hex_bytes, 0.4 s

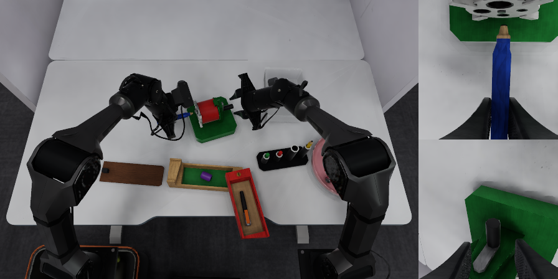R 83 775 462, -47 81 34, 27 50 -82, 38. L -116 777 416, 14 98 17, 30 12 -95, 13. Camera 876, 0 91 41, 100 0 0

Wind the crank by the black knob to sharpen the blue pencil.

8008008008008008009D98087FE800800800800FFF
